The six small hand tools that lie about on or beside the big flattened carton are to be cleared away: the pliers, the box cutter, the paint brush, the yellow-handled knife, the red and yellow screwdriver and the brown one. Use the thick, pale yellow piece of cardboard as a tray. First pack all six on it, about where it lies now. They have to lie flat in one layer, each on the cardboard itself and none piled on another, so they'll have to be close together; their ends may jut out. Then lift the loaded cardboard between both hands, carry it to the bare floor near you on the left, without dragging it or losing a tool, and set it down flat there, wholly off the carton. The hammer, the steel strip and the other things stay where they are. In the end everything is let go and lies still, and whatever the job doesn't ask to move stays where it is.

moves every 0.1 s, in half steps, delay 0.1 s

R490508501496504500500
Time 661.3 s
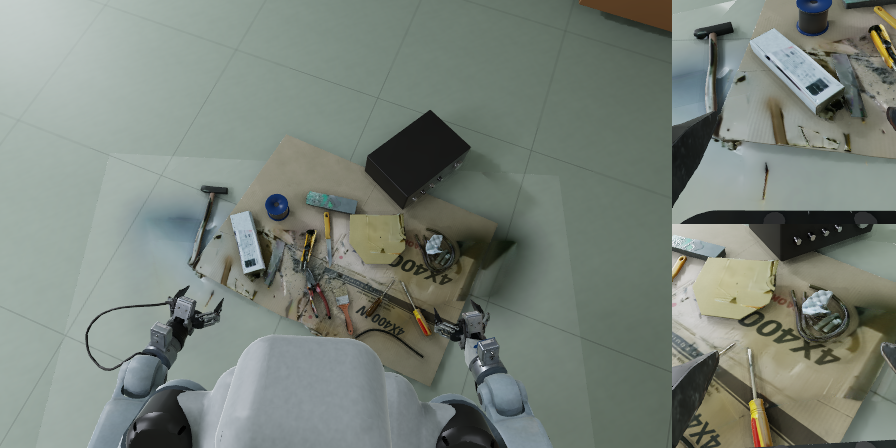C570 R581811309482558579597499523102e600719172 L415812316525558577595503468102e393727177

R482514503492508502500
R458524508486516505490
R448532511480522507490
R433530516478522509486
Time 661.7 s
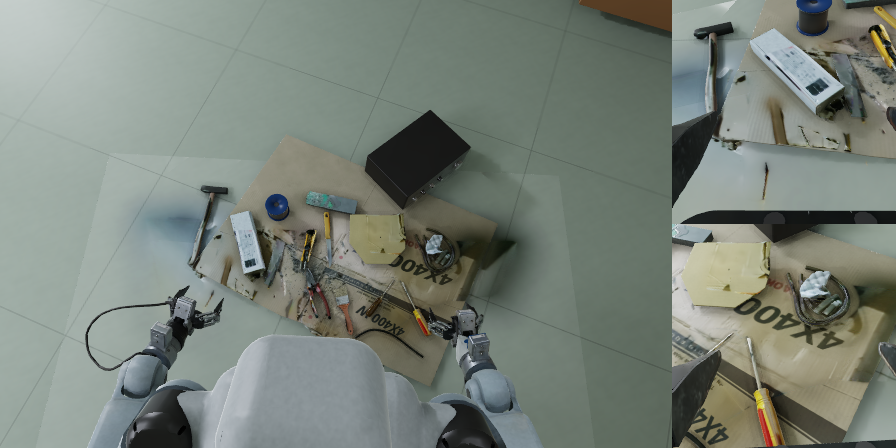C570 R577817308489565575599501513097e597724173 L415812316525558577595503468102e393727177

R437530517480524507491
R435530519480524509488
R435532515480522509492e452578539
R439530519480522507488e454574548
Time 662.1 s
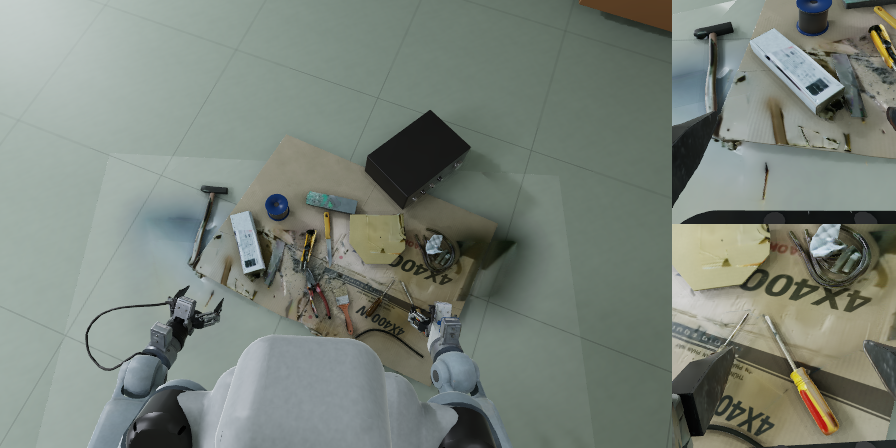C570 R566825309498577564600507494083e585740177 L415812316525558577595503468102e393727177

R437534515478522507492
R437534517480522507488
R439536517480524507491e470560572
R441536515478524507488e484554581
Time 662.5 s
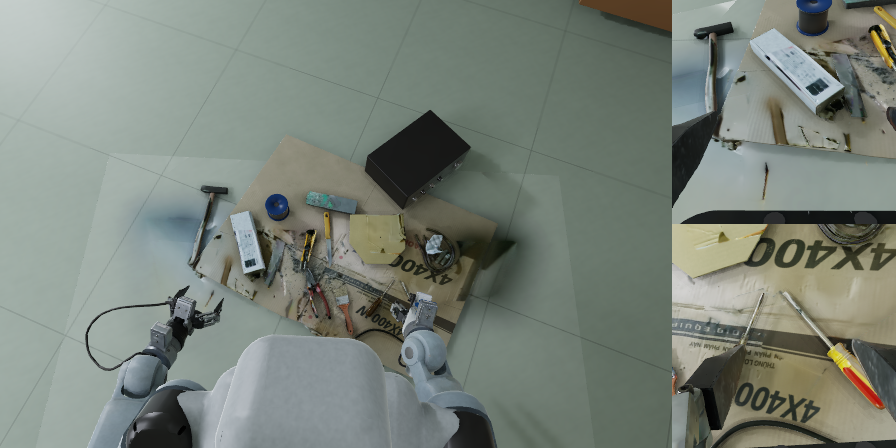C570 R555833311505586550596509475070e573754187 L415812316525558577595503468102e393727177

R441536517478520505491
R441536517478522507488
R441538513478524507491e436544571
R469522512488512503495e483522551
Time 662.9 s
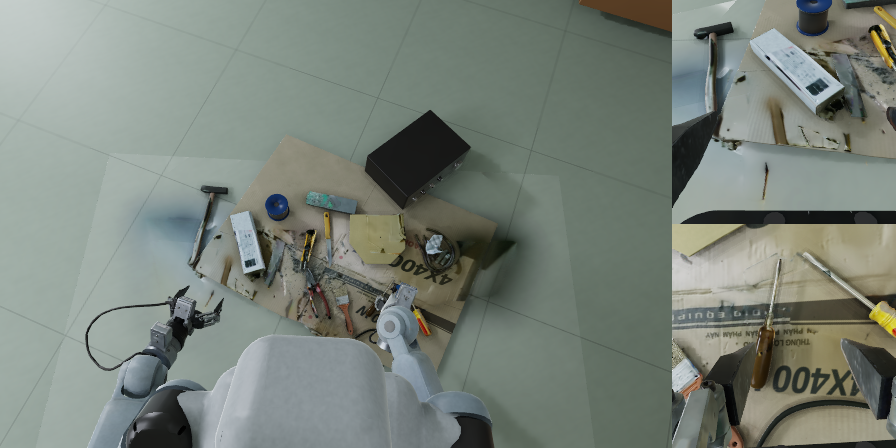C570 R543841312508594534590508457056e564765201 L415812316525558577595503468102e393727177

R482512509486512503491
R492512502478522503492
R477518511484520507493e479518557
R479524511490512503500e519508549
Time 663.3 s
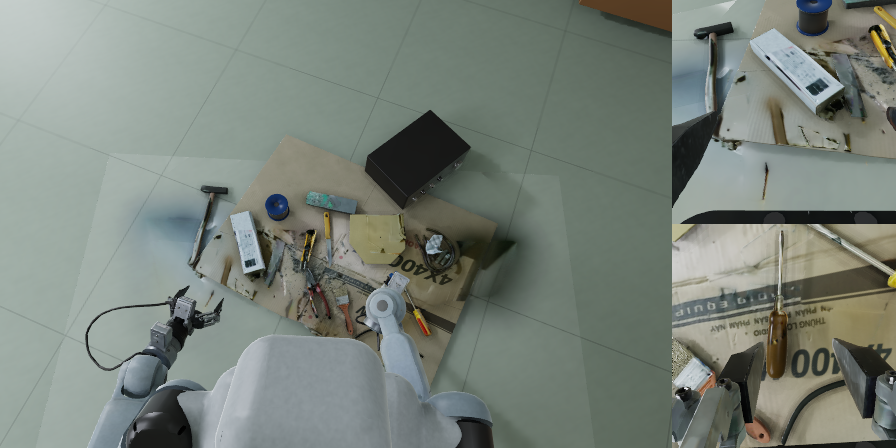C570 R538844313508597521584505446046e556769210 L415812316525558577595503468102e393727177

R486526505494504498500
R482518505496502500500
R488516503496504502500e527500527
R494514502e542498532
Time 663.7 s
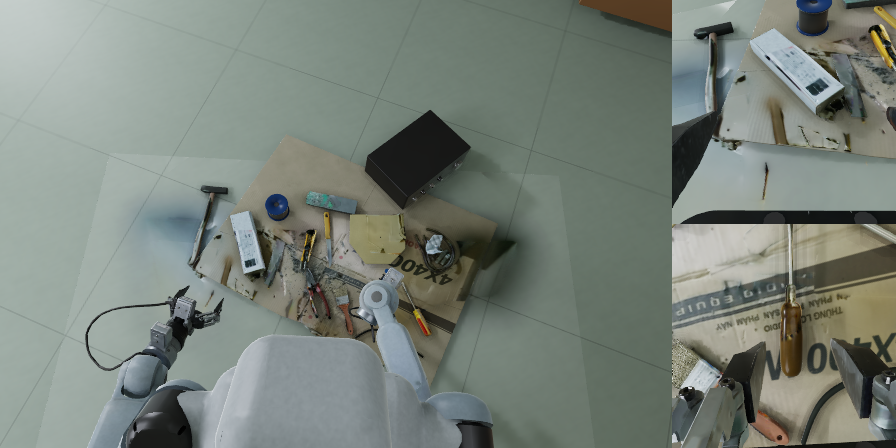C570 R534849314507598516581504441045e558770217 L415812316525558577595503468102e393727177

R504514504498502498500
R496514502496502500500
R494514502e532498530
R496514502496502500500e544494536
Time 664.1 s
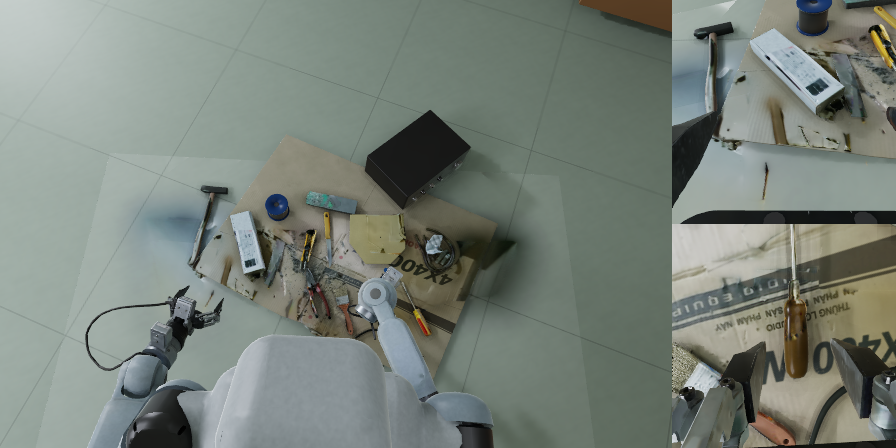C570 R533852314507599514579503439045e562770221 L415812316525558577595503468102e393727177

R504510504
R500504504
Re512498507
Re512498507
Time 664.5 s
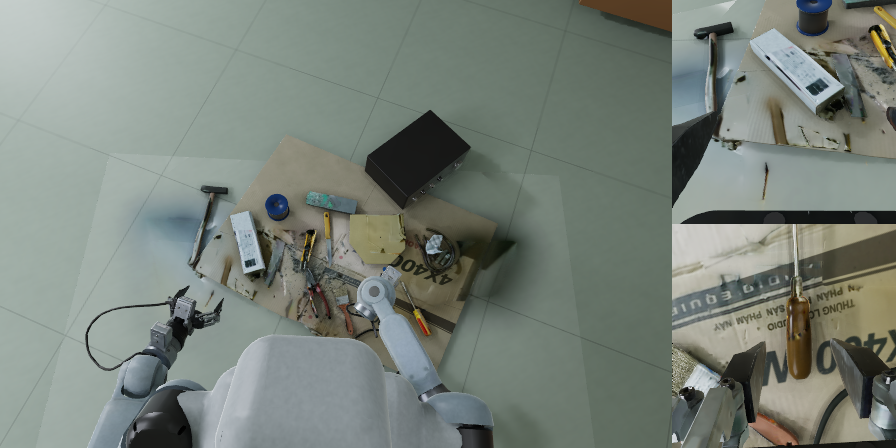C570 R533853314507599512579502439045e567770225 L415812316525558577595503468102e393727177

R502498504
hold
hold
R500514496
R498530492500502500500
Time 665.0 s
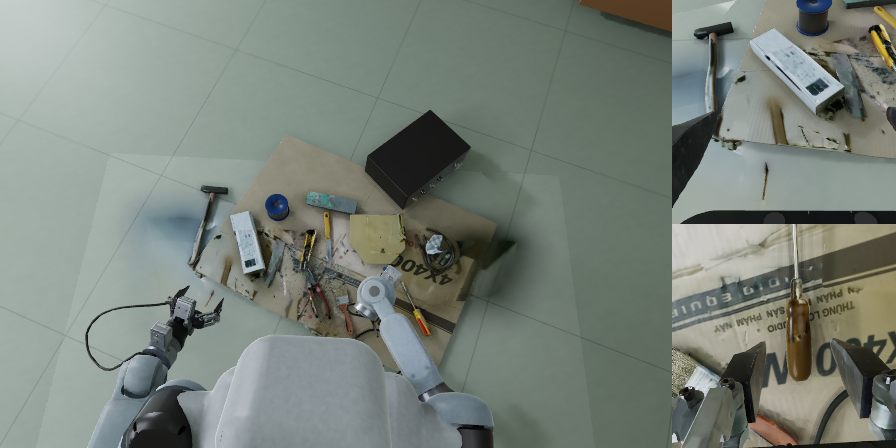C570 R533854314507599513579502439045e568769226 L415812316525558577595503468102e393727177

R502542492
R499546490e523494519
R500536492e527494523
R506526500
